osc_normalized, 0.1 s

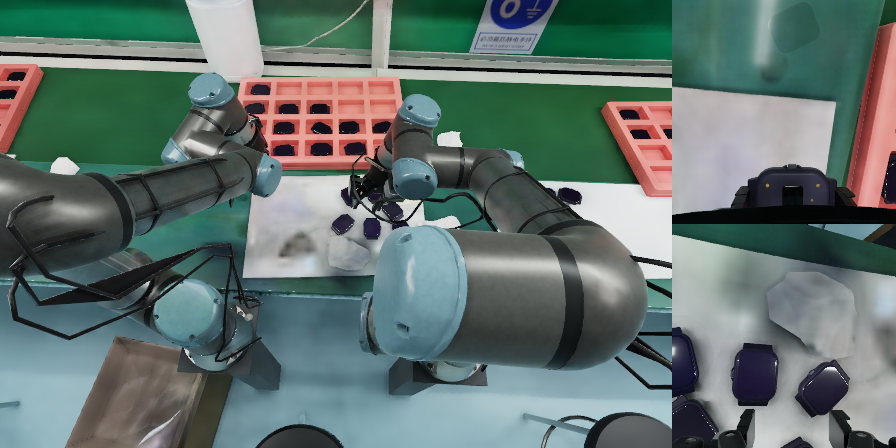R 317 -70 85, -9 26 -96, -10 96 27, 56. L 399 181 89, 8 -22 -97, 99 14 5, 61. Camera -185 -14 930, 47 2 -88, 4 -100 0

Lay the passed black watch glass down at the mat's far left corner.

[-0.020, -0.012, -0.025, -0.059, -0.018, -0.015, -0.28, -0.001, 0.016, -0.026, 0.048, 0.016, -0.015, 0.52]
